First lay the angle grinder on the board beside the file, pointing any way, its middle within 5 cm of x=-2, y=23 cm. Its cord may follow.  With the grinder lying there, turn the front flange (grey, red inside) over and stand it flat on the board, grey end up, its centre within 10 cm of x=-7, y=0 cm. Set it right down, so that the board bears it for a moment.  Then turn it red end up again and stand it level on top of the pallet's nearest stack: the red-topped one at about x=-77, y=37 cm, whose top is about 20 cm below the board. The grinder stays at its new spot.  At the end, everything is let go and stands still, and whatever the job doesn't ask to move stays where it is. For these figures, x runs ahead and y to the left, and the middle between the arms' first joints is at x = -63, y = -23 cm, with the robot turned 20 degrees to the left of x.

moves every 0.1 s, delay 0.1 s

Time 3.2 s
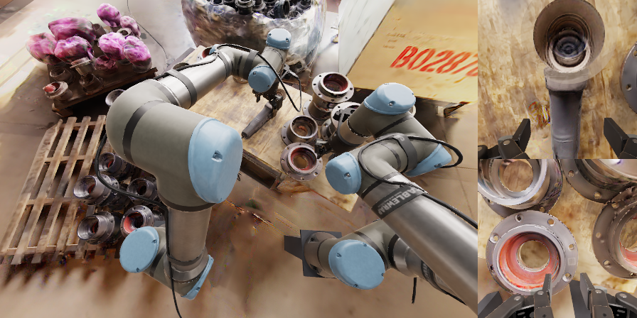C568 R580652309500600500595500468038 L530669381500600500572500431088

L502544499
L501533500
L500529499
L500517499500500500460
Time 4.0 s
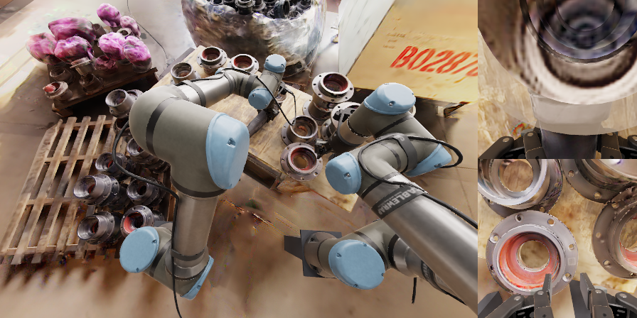C568 R580652309500600500595500468038 L531687381500600500572500431055

L502499498500500500460
L502499498500500500460
L502499498
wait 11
L501489499
L501479499
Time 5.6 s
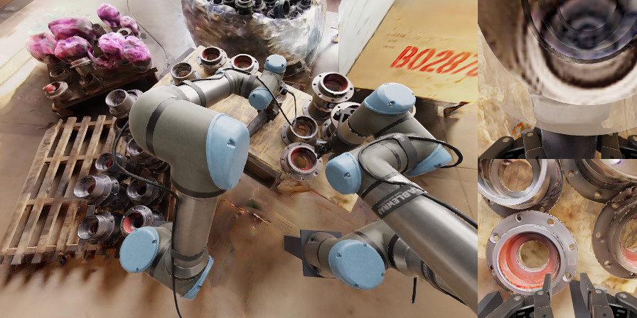C568 R580652309500600500595500468038 L531687381500600500572500431055

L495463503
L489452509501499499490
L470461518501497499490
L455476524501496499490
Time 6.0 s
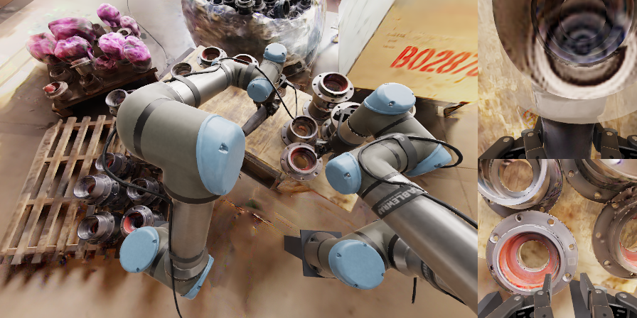C568 R580652309500600500595500468038 L527673383500600500573500432050

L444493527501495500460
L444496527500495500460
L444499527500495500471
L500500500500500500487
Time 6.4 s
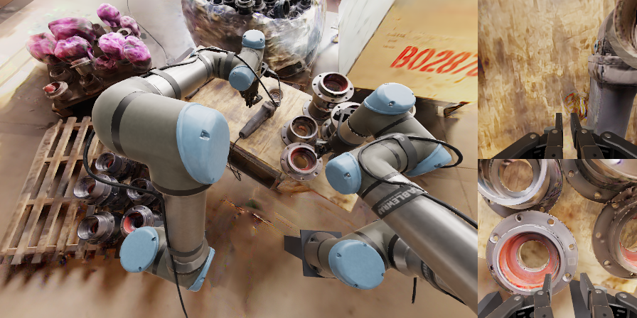C568 R580652309500600500595500468038 L506671393500600500577500437004

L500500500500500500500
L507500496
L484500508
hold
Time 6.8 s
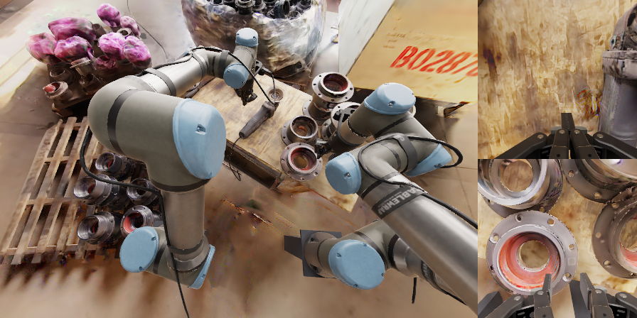C568 R580652309500600500595500468038 L506671393500600500577500437001

hold
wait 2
L508497497500500500540
L515494493500500500540
L523489489500501500540
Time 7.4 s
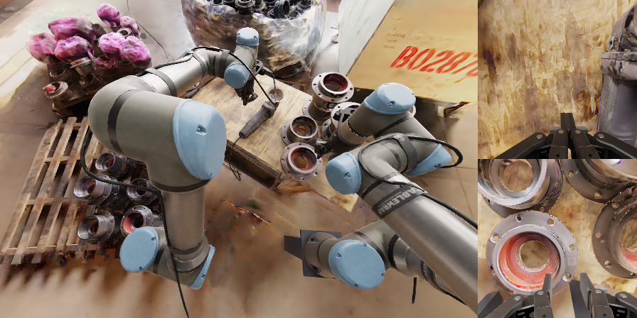C568 R580652309500600500595500468038 L507671392500600500577500437009

L526486487500501500540
L530484486501501500540
L530485486501501500540
L529485487501501500534
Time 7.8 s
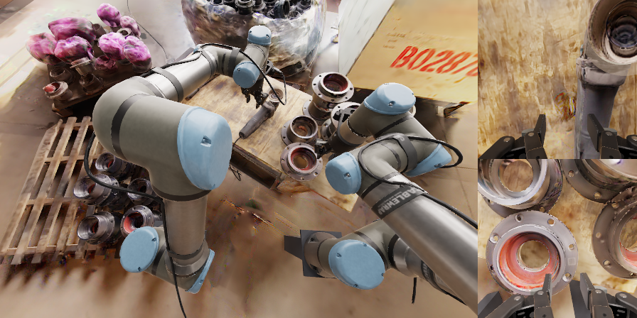C568 R580652309500600500595500468038 L517667387500600500577500436060

L528485487500501500521
L523487489500501500508
L519489491
L509494496
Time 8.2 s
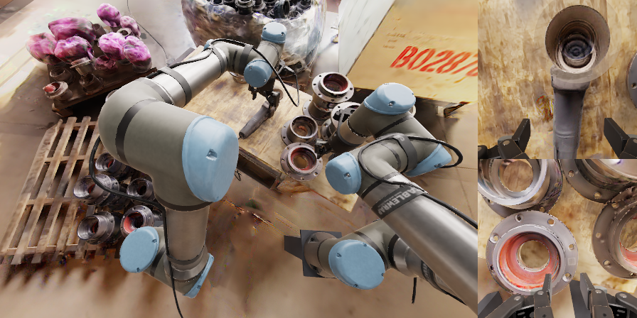C568 R580652309500600500595500468038 L527662382500600500576500434088

L504496499
hold
hold
L499511500500501500500
L498523499500503500500
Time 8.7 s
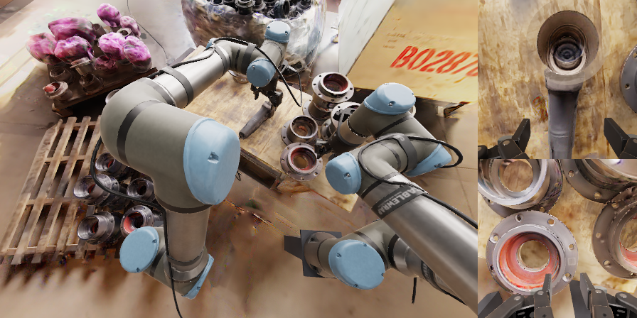C568 R580652309500600500595500468038 L528662382500600500575500434088

L497543498500504500500
L496553498500504500500
L497551499
L499541499
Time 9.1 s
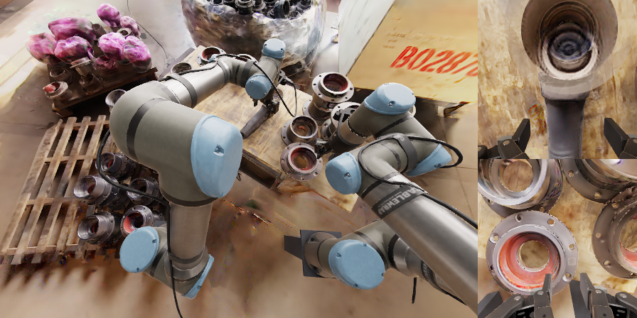C568 R580652309500600500595500468038 L527678382500600500572500431088

L500531500
L499528499
L499517499500500500460
L499508499500500500460
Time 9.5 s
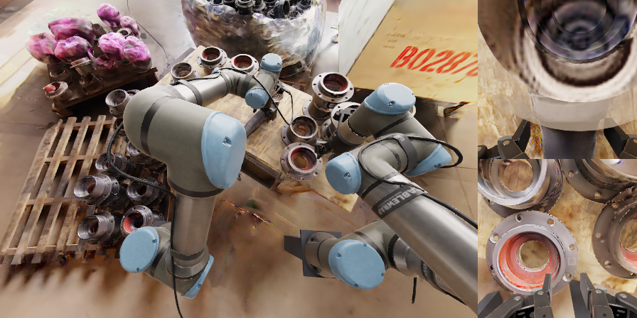C568 R580652309500600500595500468038 L527688382500600500572500431086

L500501500500500500460
L500501500500500500460
L500501499500500500460
L500501499500500500460
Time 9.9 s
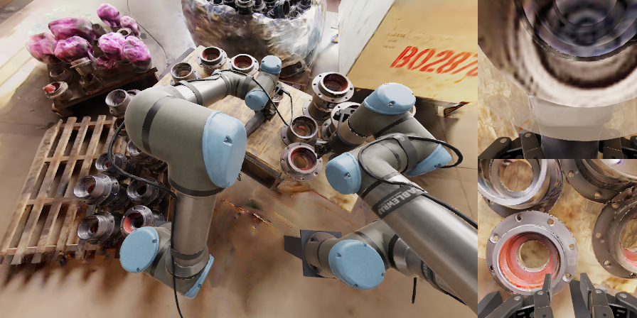C568 R580652309500600500595500468038 L527688382500600500572500431059

L500501499500500500460
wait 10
L500494499
L500487499
L499476500
L499468503500500500460
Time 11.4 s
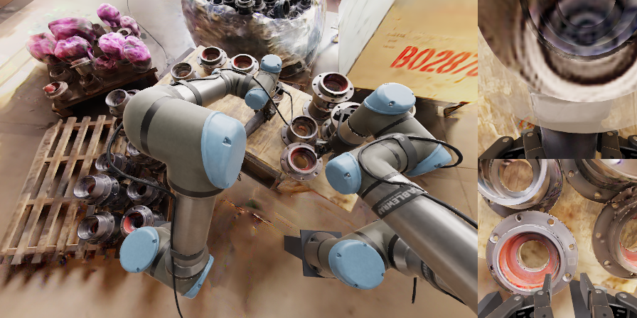C568 R580652309500600500595500468038 L527686381500600499572500431055

L500500500500500500460
L500500500500500500460
L500500501500500500460
L500499502501500500460
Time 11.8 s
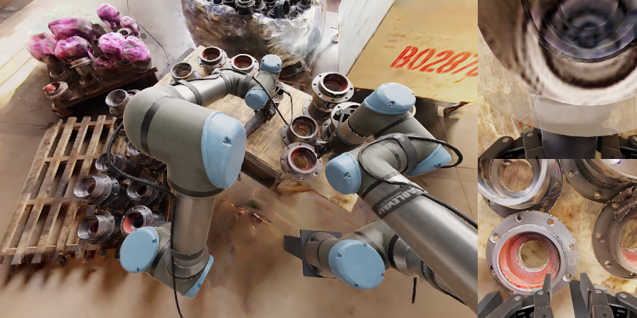C568 R580652309500600500595500468038 L527687381500600500572500431055

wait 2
L500498501
L500498501
L500496501
L500495501
L500493500
L501492501
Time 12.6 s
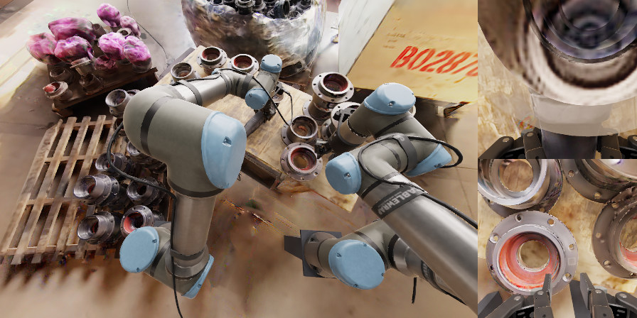C568 R580652309500600500595500468038 L527687381499600500572500431055

L501490501
L501489501
L501487501
L501487502
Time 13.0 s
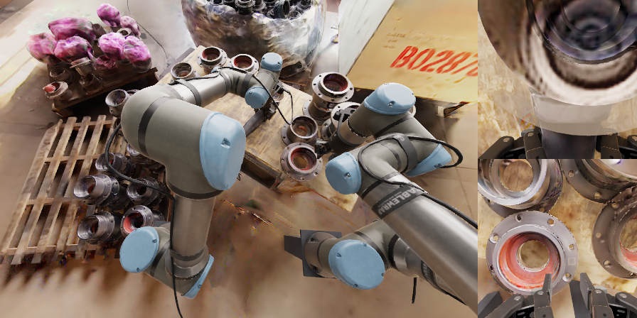C568 R580652309500600500595500468038 L527684381499600500572500431055

L501488502
L501490502
L501492501
L501494501
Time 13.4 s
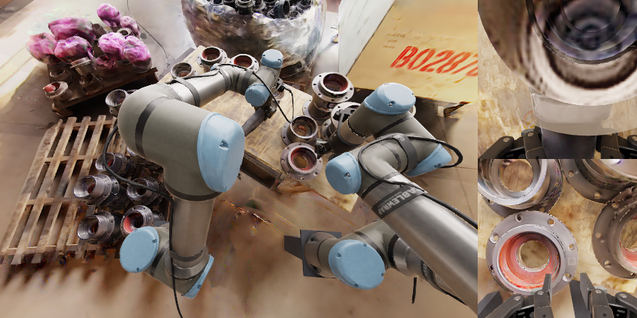C568 R580652309500600500595500468038 L527682381499600500572500431055

L501495501
L501497501
L501497501
L501497501
L501498501
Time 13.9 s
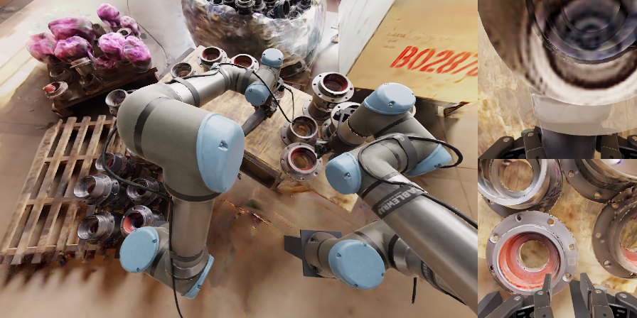C568 R580652309500600500595500468038 L527681381499600500572500431055

hold
hold
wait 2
L495499503
L489499505500499500490
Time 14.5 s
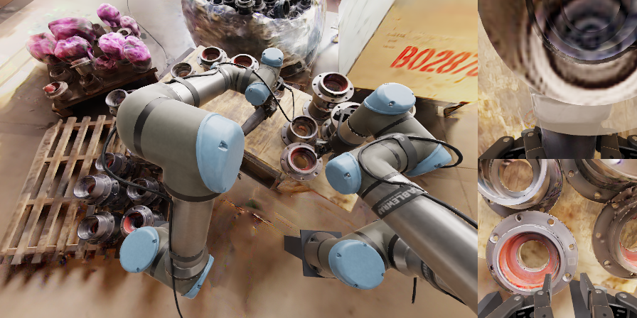C568 R580652309500600500595500468038 L527681381500600500572500431055

L478498511500498500490
L471498513500497500490
L463497518500497500490
L459497520500497500490
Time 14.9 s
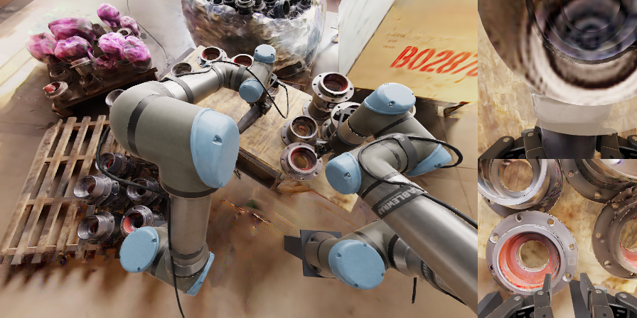C568 R580652309500600500595500468038 L518680386500600500574500433055

L455497522500496500490
L454498521499496500490
L454498521499496500490
L454498522499496500490
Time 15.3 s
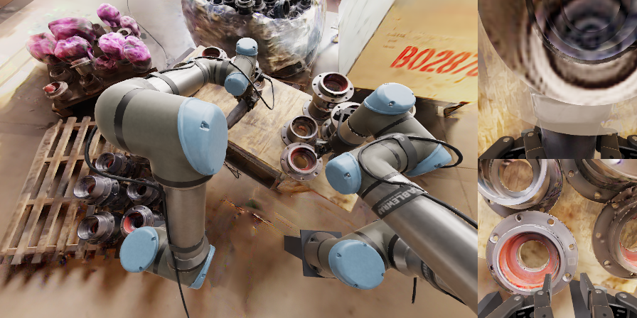C568 R580652309500600500595500468038 L504679393500600500577500436055

L455499523500496500490
L454501523500496500490
L455504522500496500490
L454504522500496500490
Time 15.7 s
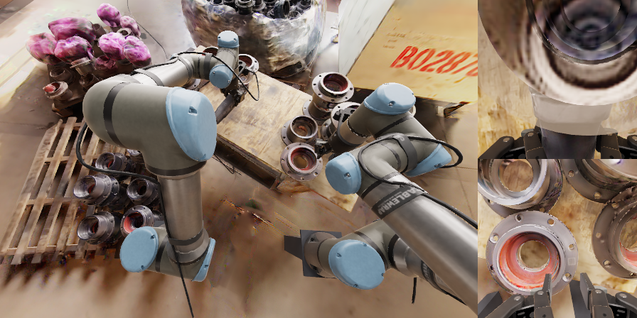C568 R580652309500600500595500468038 L487678402500600500580500440055

L455505522500496500490
L454505522499496500490
L457506521499496500490
L460505519499497500490
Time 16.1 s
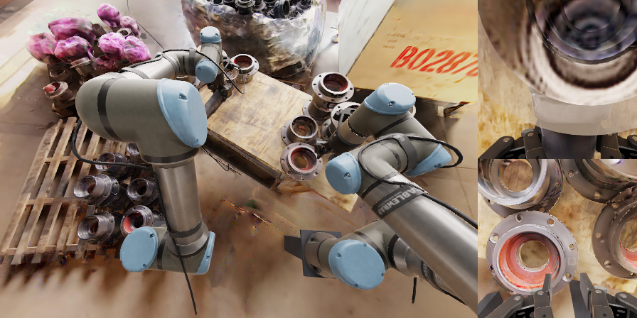C568 R580652309500600500595500468038 L469678411500600500584500445055

L469508514
L476511511500498500490
L488514505
L495515503
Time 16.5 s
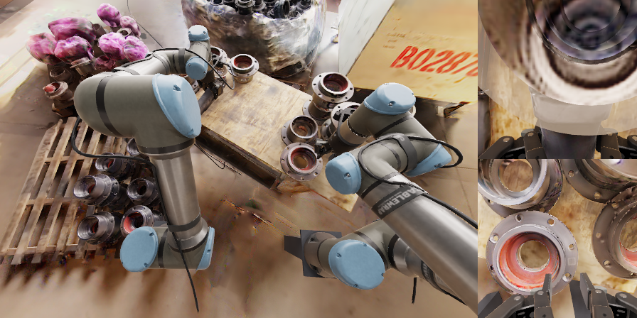C568 R580652309500600500595500468038 L460681415500600500585500447055

L500513500
L500512498
L500509498
L500509498
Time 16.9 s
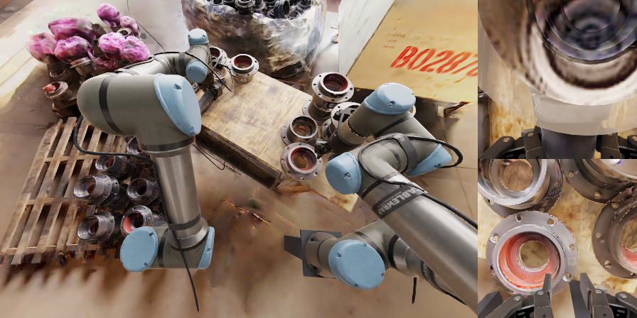C568 R580652309500600500595500468038 L460684416500600500585500448055

L500507499
L500505499
L500504499
L500504499
